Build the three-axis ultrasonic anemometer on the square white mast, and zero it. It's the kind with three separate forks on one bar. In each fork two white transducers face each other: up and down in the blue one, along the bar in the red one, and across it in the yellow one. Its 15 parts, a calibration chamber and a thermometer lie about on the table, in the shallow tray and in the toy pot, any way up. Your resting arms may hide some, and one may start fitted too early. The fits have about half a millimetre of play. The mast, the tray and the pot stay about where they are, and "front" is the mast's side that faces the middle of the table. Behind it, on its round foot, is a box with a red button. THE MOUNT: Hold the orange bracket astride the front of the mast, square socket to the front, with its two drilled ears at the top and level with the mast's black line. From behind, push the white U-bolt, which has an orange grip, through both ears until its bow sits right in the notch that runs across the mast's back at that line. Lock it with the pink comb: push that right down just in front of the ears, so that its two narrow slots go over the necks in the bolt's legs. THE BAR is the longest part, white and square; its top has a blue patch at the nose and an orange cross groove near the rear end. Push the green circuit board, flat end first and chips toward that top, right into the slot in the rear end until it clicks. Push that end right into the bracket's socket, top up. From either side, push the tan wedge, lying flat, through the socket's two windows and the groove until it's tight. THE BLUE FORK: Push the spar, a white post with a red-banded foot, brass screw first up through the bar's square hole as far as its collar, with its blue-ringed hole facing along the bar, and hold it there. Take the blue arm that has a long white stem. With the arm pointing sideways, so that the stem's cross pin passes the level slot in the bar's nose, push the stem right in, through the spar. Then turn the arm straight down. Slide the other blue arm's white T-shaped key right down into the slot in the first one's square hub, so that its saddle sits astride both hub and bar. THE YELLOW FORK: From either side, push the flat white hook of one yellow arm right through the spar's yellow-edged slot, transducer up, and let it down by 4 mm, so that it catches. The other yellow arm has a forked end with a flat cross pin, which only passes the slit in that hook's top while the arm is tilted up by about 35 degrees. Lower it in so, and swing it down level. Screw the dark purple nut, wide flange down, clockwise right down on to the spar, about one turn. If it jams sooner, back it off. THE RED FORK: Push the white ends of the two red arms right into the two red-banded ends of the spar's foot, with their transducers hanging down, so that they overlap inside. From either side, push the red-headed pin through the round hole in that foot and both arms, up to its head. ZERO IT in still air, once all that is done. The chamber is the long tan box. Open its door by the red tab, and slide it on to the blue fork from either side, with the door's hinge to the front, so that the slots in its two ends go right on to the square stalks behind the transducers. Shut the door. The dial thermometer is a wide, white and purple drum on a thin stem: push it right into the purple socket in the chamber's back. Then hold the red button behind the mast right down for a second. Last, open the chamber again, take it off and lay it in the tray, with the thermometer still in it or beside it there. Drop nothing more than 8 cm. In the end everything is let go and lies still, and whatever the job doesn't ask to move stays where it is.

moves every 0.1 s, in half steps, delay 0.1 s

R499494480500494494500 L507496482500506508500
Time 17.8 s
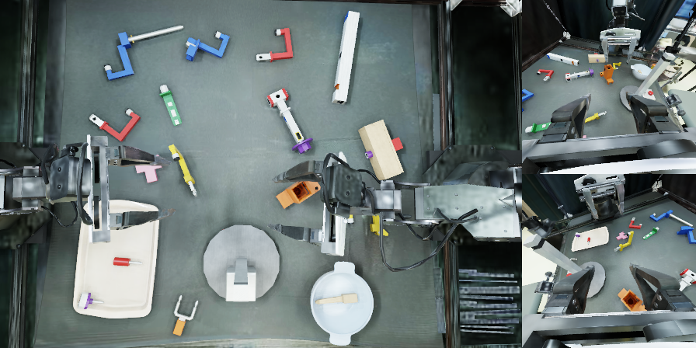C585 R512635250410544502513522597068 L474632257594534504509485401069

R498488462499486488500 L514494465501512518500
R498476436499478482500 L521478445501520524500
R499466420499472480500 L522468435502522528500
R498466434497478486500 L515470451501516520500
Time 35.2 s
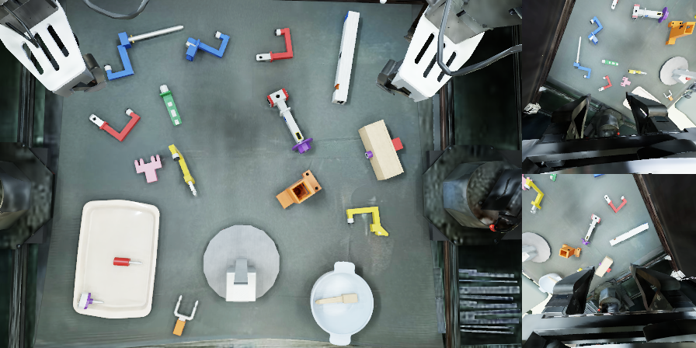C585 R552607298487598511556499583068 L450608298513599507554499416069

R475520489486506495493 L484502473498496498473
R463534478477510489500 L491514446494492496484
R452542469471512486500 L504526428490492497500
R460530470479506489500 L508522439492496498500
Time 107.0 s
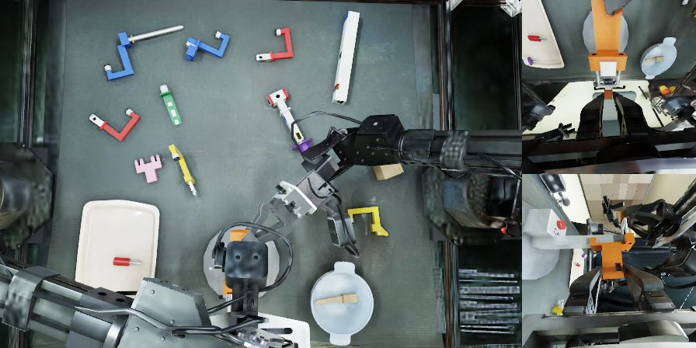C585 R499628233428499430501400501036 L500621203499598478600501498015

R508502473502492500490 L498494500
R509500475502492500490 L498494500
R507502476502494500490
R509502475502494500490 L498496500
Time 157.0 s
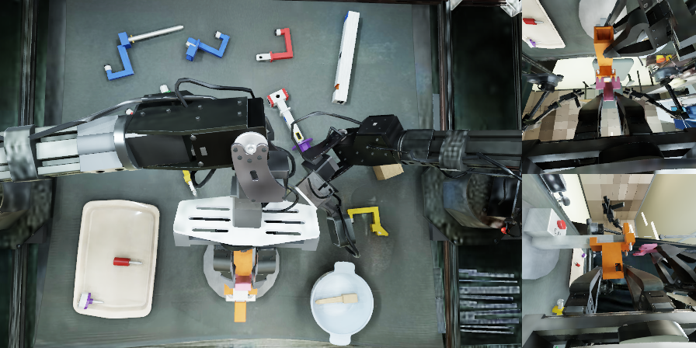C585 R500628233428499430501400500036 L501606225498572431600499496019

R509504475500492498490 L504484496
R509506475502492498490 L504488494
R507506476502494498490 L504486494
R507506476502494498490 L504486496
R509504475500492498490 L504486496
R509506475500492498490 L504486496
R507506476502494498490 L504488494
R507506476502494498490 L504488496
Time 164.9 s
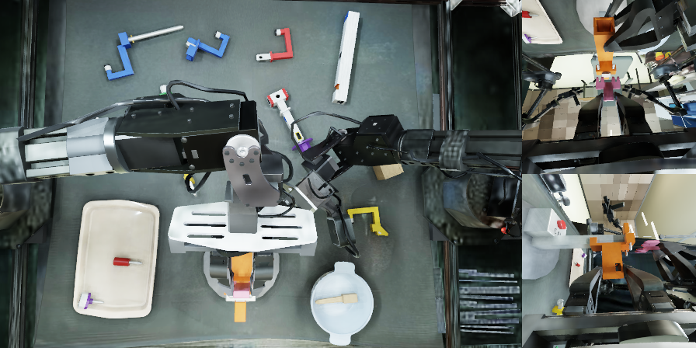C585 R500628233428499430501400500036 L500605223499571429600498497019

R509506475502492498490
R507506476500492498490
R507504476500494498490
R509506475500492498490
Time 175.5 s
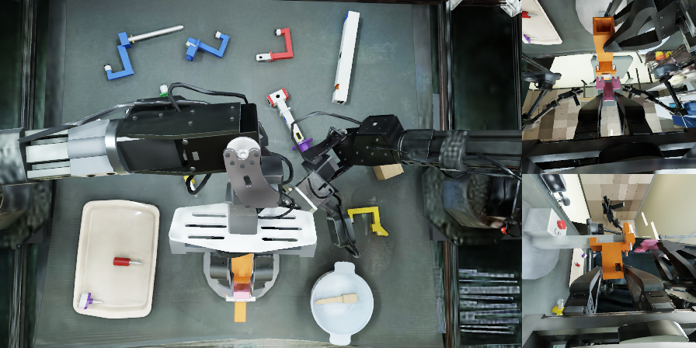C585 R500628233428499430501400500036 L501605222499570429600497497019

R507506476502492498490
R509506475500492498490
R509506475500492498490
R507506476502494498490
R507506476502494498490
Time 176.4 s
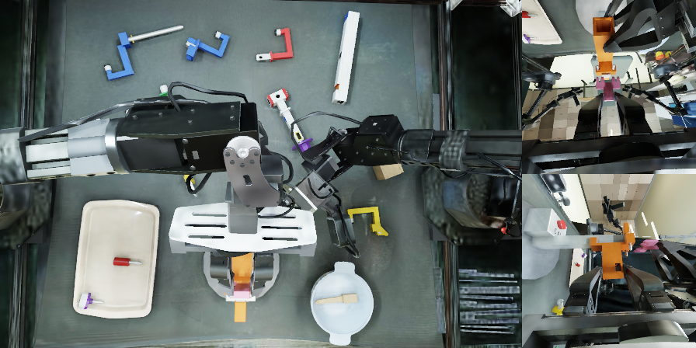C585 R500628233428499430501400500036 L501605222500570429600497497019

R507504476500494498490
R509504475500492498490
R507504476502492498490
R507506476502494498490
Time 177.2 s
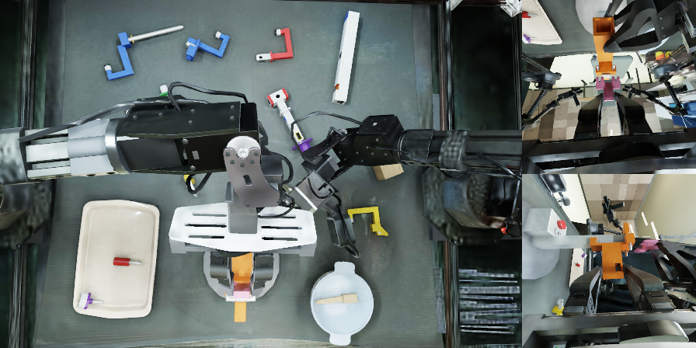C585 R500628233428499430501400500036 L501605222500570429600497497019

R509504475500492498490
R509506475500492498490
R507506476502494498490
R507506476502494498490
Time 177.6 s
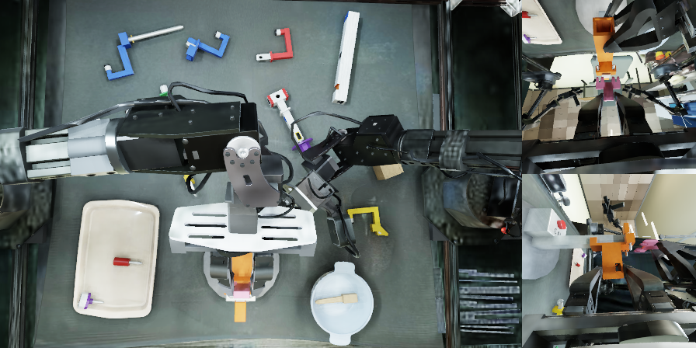C585 R500628233428499430501400500036 L501605222500570429600497497019

R509506475502492498490
R509504475500492498490
R509506475500492498490
R507504476502492498490
R507506476502494498490
R507506476500494498490
R509504475500492498490
R507504476500494498490
R507506476502494498490
R507504476502492498490
R508506473502492498490
R509506475502494498490
R509504475500492498490 L500500500502498500490
R507504476500492498490 L500500502506498500490
R507506476502494498490
R509504475500492498490 L498496500
R509504475500492498490 L498494496
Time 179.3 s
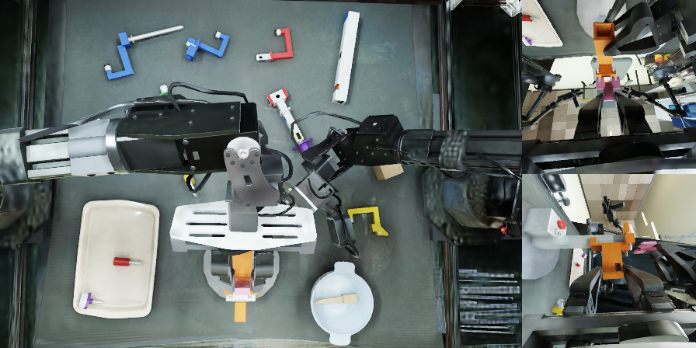C585 R500628233428499430501400500036 L501606223500572430600498497019

R509504475500492498490 L500492496
R507506476502494498490 L498492496
R507506476502494498490 L498492496
R507506476500492498490 L498492496
R509504475500492498490 L498494496
R509504475500492498490 L498492496
R507506476502494498490 L498492496
R507504476502494498490 L498494496
R508506473500492498490 L498492496
R508506473500492498490 L498492496
R507506476502494498490 L498492496
R509504475500492498490 L498492496
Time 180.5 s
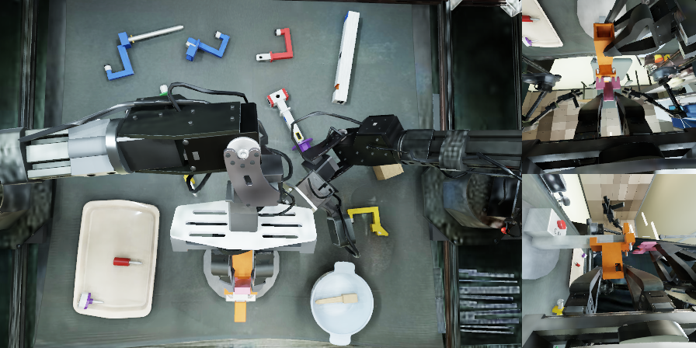C585 R500628233428499430501400500036 L501606223500572431600498498019

R509506475500492498490 L498492496
R507506476502494498490 L500492498
R507506476500494498490 L498492496
R509506475500492498490 L500492496
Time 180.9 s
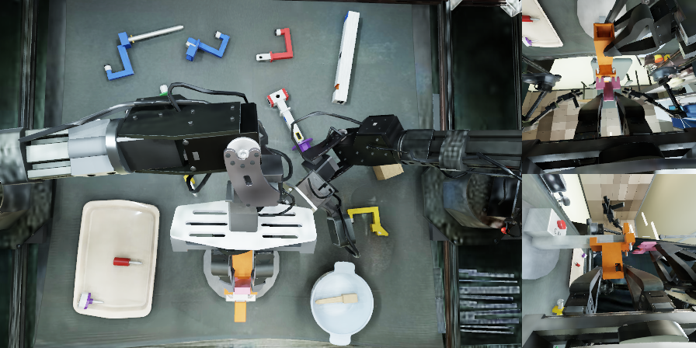C585 R500628233428499430501400500036 L501606223500572431600498498019

R509504475500492498490 L498492496
R507506476502494498490 L498492496
R507506476502494498490 L498492496
R508506473500492498490 L498492496
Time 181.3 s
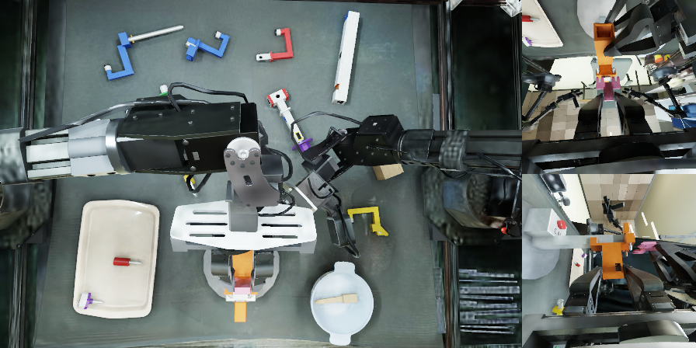C585 R500628233428499430501400500036 L501606223500572431600498498019

R509504475500492498490 L500492498
R509504475500492498490 L498492496
R507506476502494498490 L498492496
R507504476502492498490 L498492496
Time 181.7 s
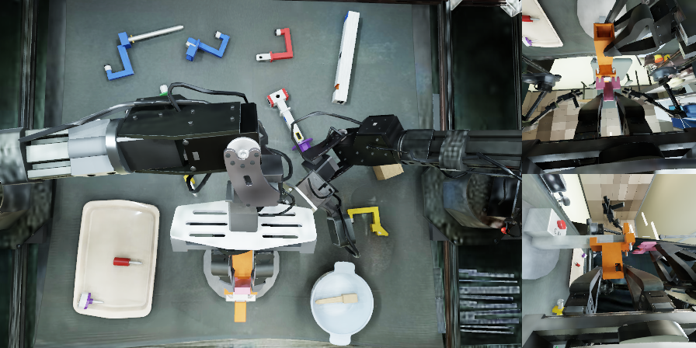C585 R500628233428499430501400500036 L501606223500572431600498498019

R508506473502492498490 L498492496
R509504475500492498490 L498492496
R509504475500492498490 L498492496
R509504475500492498490 L498492496
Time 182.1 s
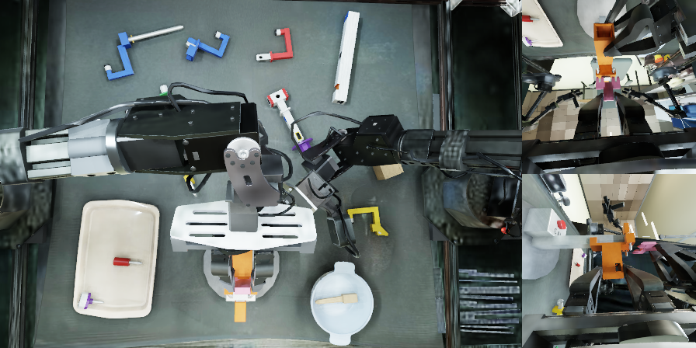C585 R500628233428499430501400500036 L501606223500572431600498498019

R507506476502494498490 L498492496
R507504476502494498490 L500492496
R509504475500492498490 L498492496
R509506475500492498490 L498492496
R507506476502494498490 L500492498
R507506476502494498490 L498492498
R509506475500492498490 L498492498
R508506473502492498490 L498492498
R507506476502494498490 L498494498
R509504475500492498490 L498492498
R509506475500492498490 L498492498
R509506475500492498490 L500492498
R509504475500492498490 L498494498
R507506476502494498490 L498492498
R507506476502494498490 L498492496
R509504475500492498490 L498494494
R509504475500492498490 L498490494
R507506476502494498490 L498492494
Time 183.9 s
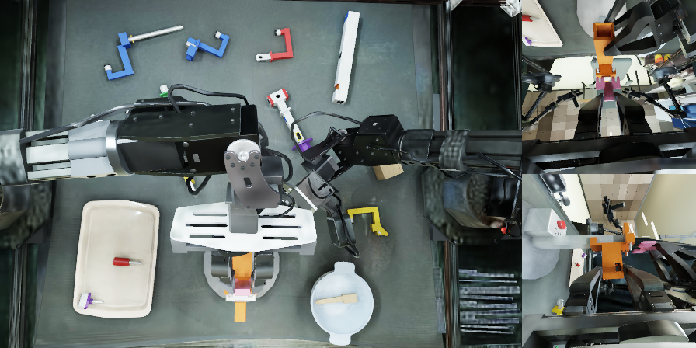C585 R500628233428499430501400500036 L501606223500572431600498498019

R507506476502494498490 L498492496
R507506476500494498490 L498492496
R509506475500492498490 L498492498
R507504476500492498490 L498492498
R507506476502494498490 L498492498
R507506476502494498490 L498492498
R509506475500492498490 L498492498
R509506475500492498490 L498492498
R507506476502494498490 L498494498
R507504476502492498490 L498492498
R508506473502492498490 L498492498
R507506476502494498490 L498492500
R507506476500494498490 L498490498
R509504475500492498490 L498494498
R509506475500492498490 L498492498
R507506476502494498490 L498490498
R507506476502494498490 L498490500
R507504476500492498490 L498492498
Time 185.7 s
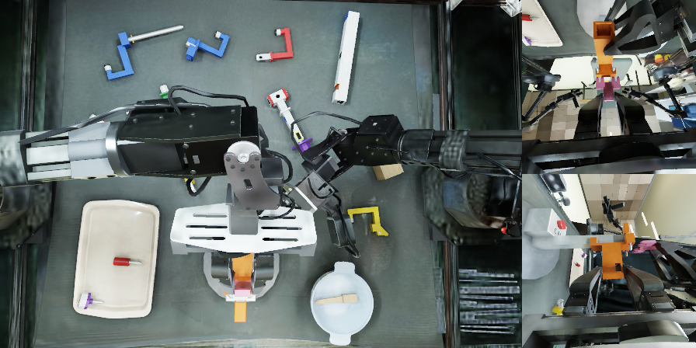C585 R500628233428499430501400500036 L501606223500572431600498498019

R509506475500492498490 L498492498
R507506476502494498490 L498492498
R507506478502494498490 L498490498
R509506475500492498490 L498492498
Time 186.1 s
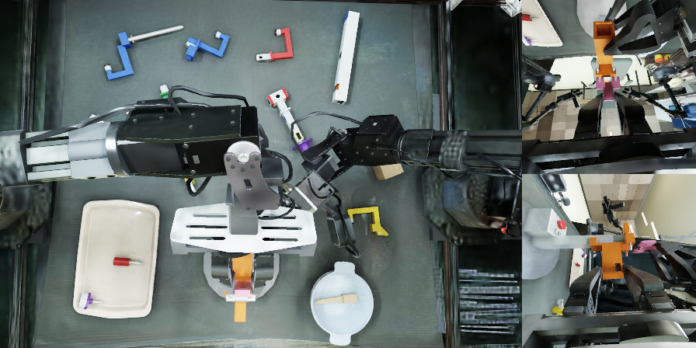C585 R500628233428499430501400500036 L501606223500572431600498498019

R509504475500492498490 L498490498
R507506476502494498490 L498492498
R509504475502492498490 L498492498
R507504476500494498490 L498490498
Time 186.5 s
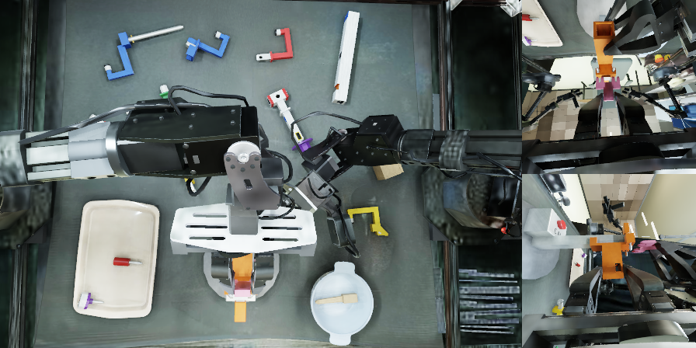C585 R500628233428499430501400500036 L501606223500572431600498498019

R509504475502492498490 L498492498
R509506475500492498490 L498490500
R509504475502492498490 L498490498
R507504476500494498490 L498492498
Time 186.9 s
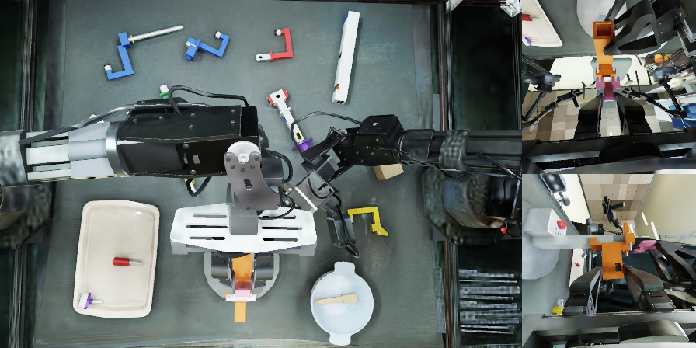C585 R500628233428499430501400500036 L501606223500572431600498498019

R507506476500494498490 L498492498
R507504476500494498490 L498492498
R507504476500494498490 L498492498
R509504475500492498490 L498490500
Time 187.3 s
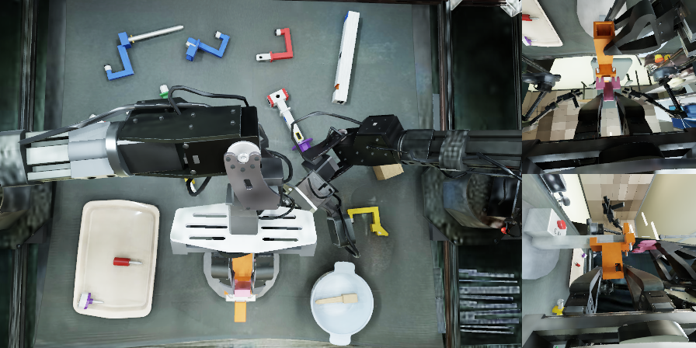C585 R500628233428499430501400500036 L501606223500572431600498498019

R507506476502494498490 L498492498
R507506476502494498490 L498492498
R508506473500492498490 L498492498
R509506475500492498490 L498492498
R507504476500494498490 L498494498
R507506476502494498490 L498490500
R507506476500494498490 L498492498
R507506476500492498490 L498492500
R508506473502492498490 L498490498
R507504476500494498490 L498492498
R507506476502494498490 L498492500
R507506476502494498490 L498492498
R509506475502492498490 L498492498
R509506475500492498490 L498492498
R509504475500492498490 L498492500
R507506476502494498490 L498492500
R507506476502494498490 L500492500
R509506475500492498490 L498492500
R509506475500492498490 L498492500
R507506476502494498490 L498492500
R507506476502494498490 L498492500
R509506475500492498490 L498492500
R507504476500492498490 L500492500
R507506476502494498490 L498492500
R507506476502494498490 L500492500
R509504475500492498490 L498492500
R509504475500492498490 L500492500
R507506476502494498490 L498492500
R507506476502494498490 L500492500
R507504476500492498490 L500492500
R509506475500492498490 L500494500
R507506476502494498490 L500494500
R507504476500494498490 L500494500
R509506475500492498490 L500494500
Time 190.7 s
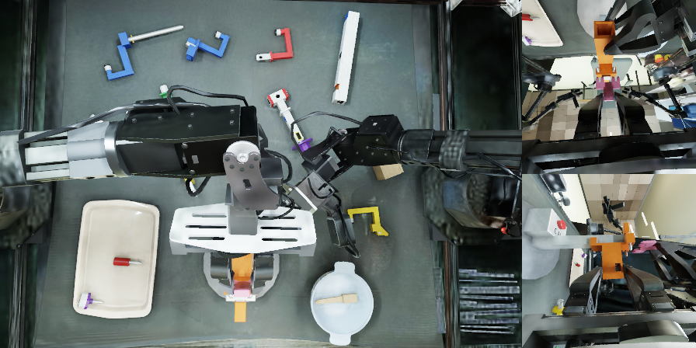C585 R500628233428499430501400500036 L501606223500572431600498498019

R507506476502494498490 L500494500
R507506476502494498490 L500494500
R509506475502492498490 L500494500
R509506475500492498490 L500492500
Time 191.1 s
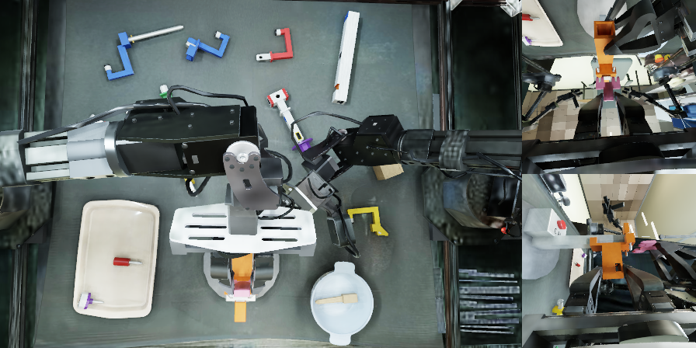C585 R500628233428499430501400500036 L501606223500572431600498498019

R507504476500494498490 L500492500
R507506476502494498490 L500494500
R507506476502494498490 L500492500
R507506476502492498490 L500494500
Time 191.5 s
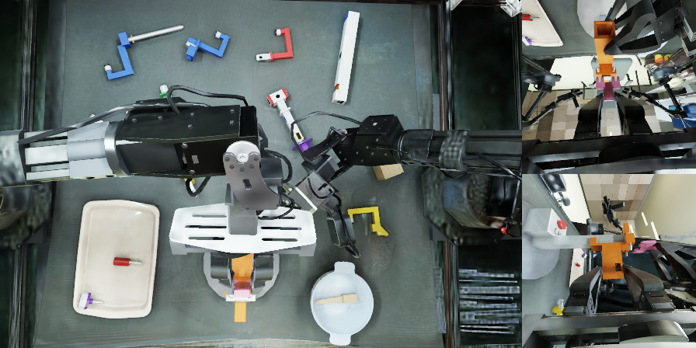C585 R500628233428499430501400500036 L501606223500572431600498498019

R509506475500492498490 L500494500
R507506476502494498490 L500492500
R507506476502494498490 L500492500
R507504476500494498490 L500494500
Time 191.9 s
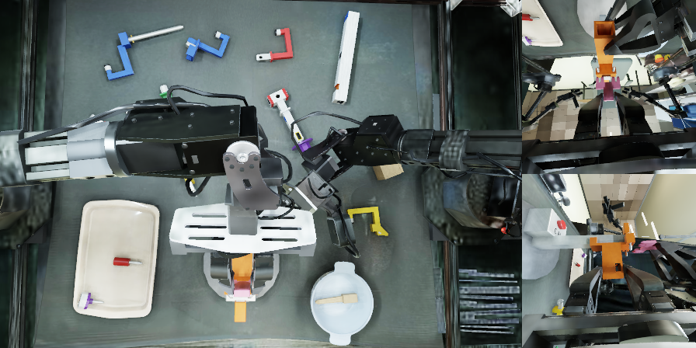C585 R500628233428499430501400500036 L501606223500572431600498498019

R507506476500492498490 L500494500
R507504476502494498490 L500494500
R507506476502494498490 L500496500
R509504475500492498490
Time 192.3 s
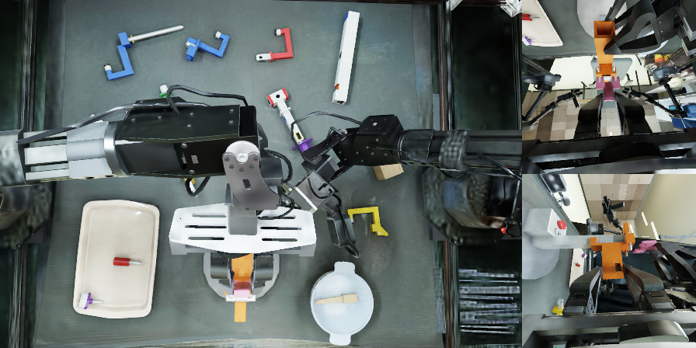C585 R500628233428499430501400500036 L501606223500572431600498498019

R509504475500492498490
R507504478500494498490 L500496500
R507506476502494498490
R509504475500492498490 L500496500
R509504475500492498490
R507506476502494498490
R507506476502494498490
R507506476502494498490
R509506475500492498490
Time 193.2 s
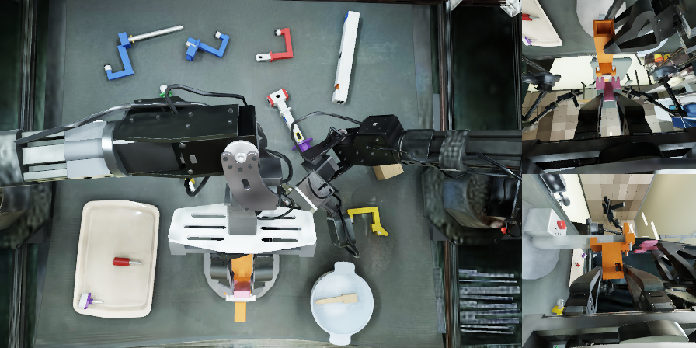C585 R500628233428499430501400500036 L501606223500572431600497498019

R507506476500494498490
R509504475500492498490
R507504476500494498490
R507506476502494498490
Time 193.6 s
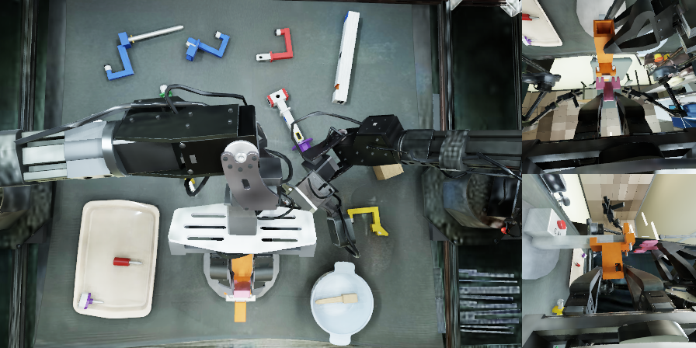C585 R500628233428499430501400500036 L501605223500572431600497498019

R509504475500492498490
R509504475500492498490
R507506476502494498490 L500500500496500500490
R507504476502494498490 L498502500494502500490
R509506475500492498490
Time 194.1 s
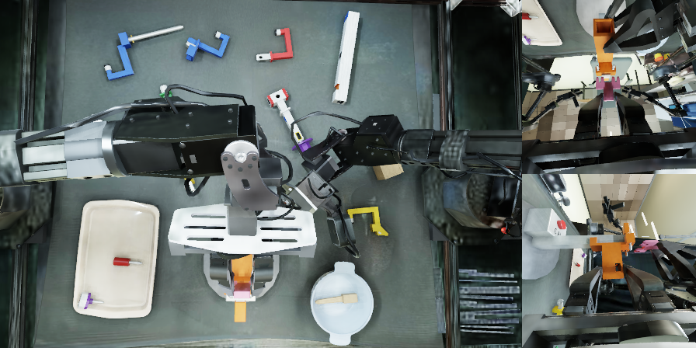C585 R500628233428499430501400500036 L501605222500571430600497497019

R509504475500492498490 L498506504
R507506476502494498490 L498508504
R507506476502494498490 L500508504
R509506475500492498490 L498508506
R507504476500494498490 L498508504
R507506478502494498490 L500506506
R507504476500494498490 L500508506
R507504476500494498490 L500508504
R507504476500494498490 L500510506
R509506475502492498490 L500508504
R508506473500492498490 L500510506
R507506478500494498490 L500508506
R508506473502492498490 L498506504
R507506476502494498490 L498508506
R507506476500494498490 L500506506
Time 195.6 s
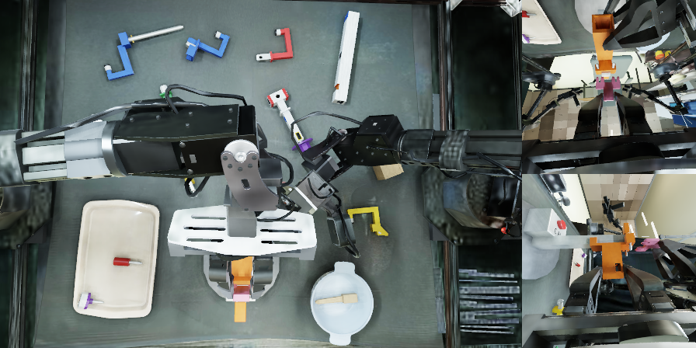C585 R500628233428499430501400500036 L500605222500571429600496497019

R509506475500492498490 L500506506
R507506476500494498490 L498508506
R507504476500494498490 L500508504
R508506473502492498490 L498508506
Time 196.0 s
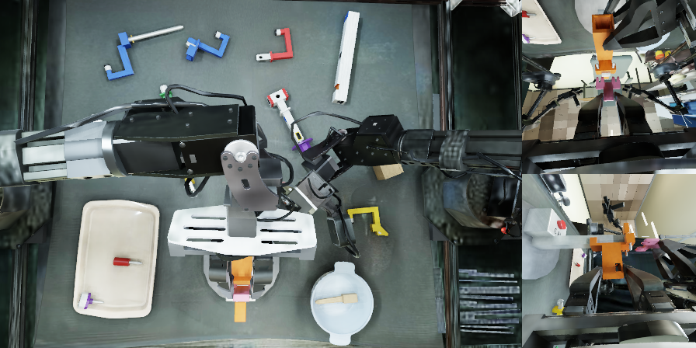C585 R500628233428499430501400500036 L500605222500571429600496497019

R508506473502492498490 L498508506
R509506475500492498490 L500506506
R509506475500492498490 L498508506
R507504476500494498490 L500506508502498502490
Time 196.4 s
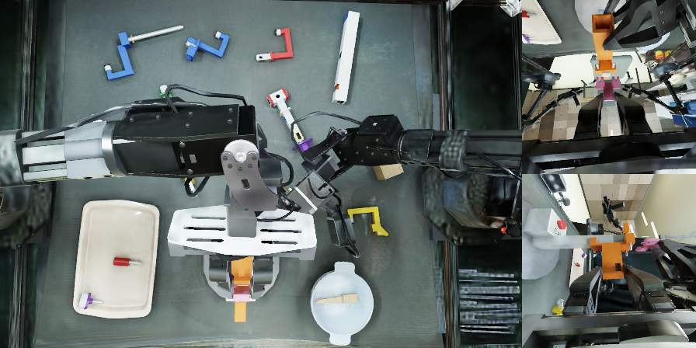C585 R500628233428499430501400500036 L500605222500571429600496497019

R507504476500494498490 L500502508506498502490
R509506475500492498490 L500500508
R507506476500492498490 L500500506
R507506476502494498490 L500500504
R507506476502494498490 L502502506
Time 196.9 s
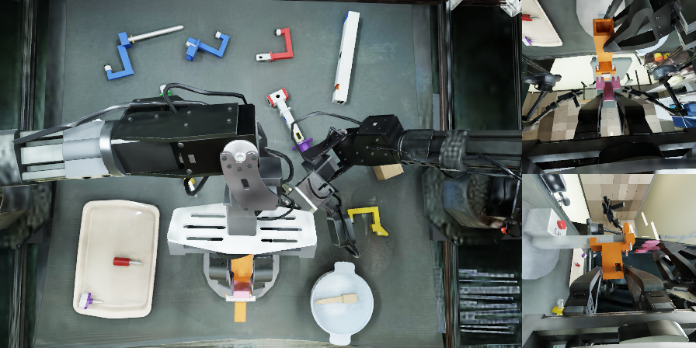C585 R500628233428499430501400500036 L501605223500572431600497497019

R509504475500492498490 L500502504
R507504476500494498490
R507504476502494498490 L502502504
R509504475500492498490 L500502504
R507506476500494498490 L500504502
R509504475500492498490
R507506476500494498490 L500504504
R507506476502494498490 L500504504
R507504476500494498490 L500504504
R507504476500492498490 L500504504
R509506475500492498490 L500502504
R509504475500492498490
R507506476502494498490
R507504476500494498490
R507506476500494498490
R507506476500494498490
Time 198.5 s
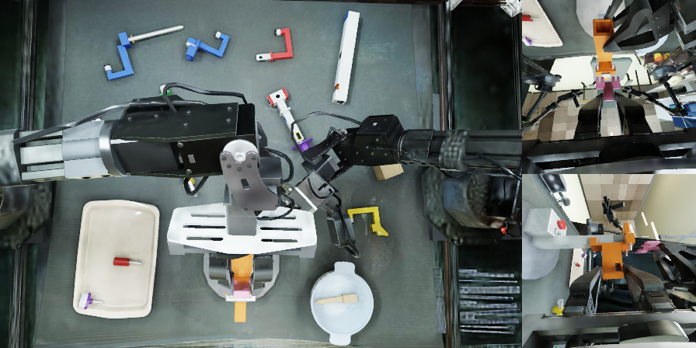C585 R500628233428499430501400500036 L501605223500572431600497497019

R507504476500492498490
R507506478502494498490
R507506476502494498490
R509504475500492498490
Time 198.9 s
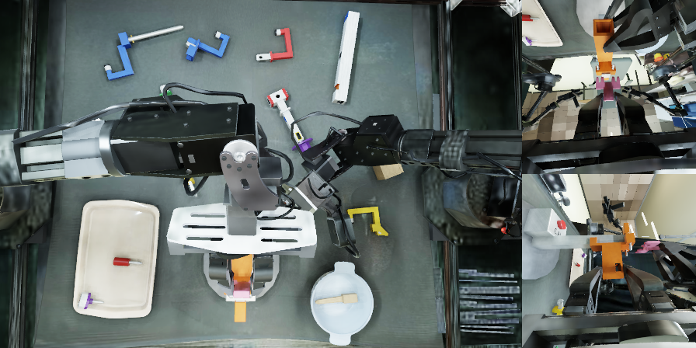C585 R500628233428499430501400500036 L501605223500572431600497497019

R509504475500492498490
R507506476502494498490
R507506476502494498490
R507506476500494498490
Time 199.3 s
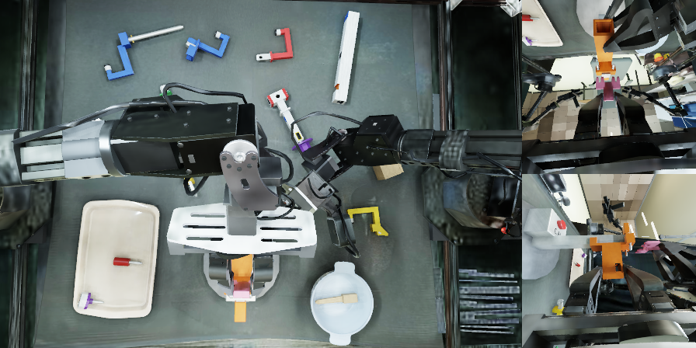C585 R500628233428499430501400500036 L501605223500572431600497497019

R507504476500494498490
R509504475500492498490
R509506475500492498490
R507504478500494498490
